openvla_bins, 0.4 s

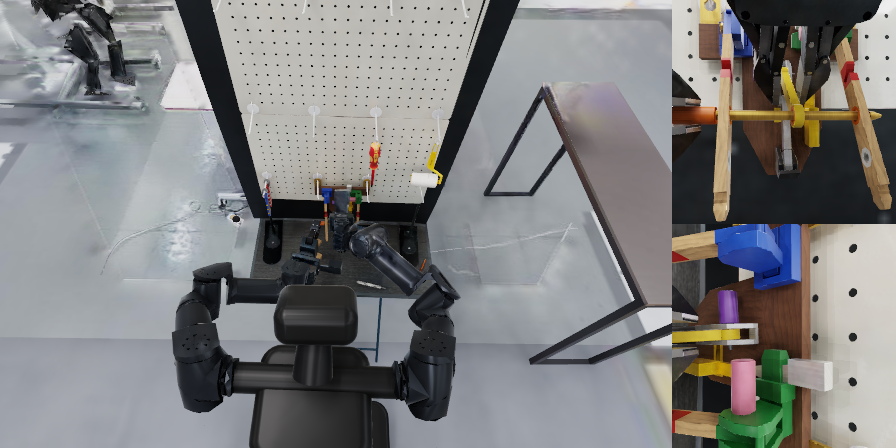R 20 -36 1326, 2 -33 94, 100 2 -1, 19. L -71 6 1330, 23 -81 54, -3 55 84, 14. Camera 1369, 1 -55 -83

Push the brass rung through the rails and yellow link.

128 129 126 128 128 128 48 130 127 128 129 128 127 0
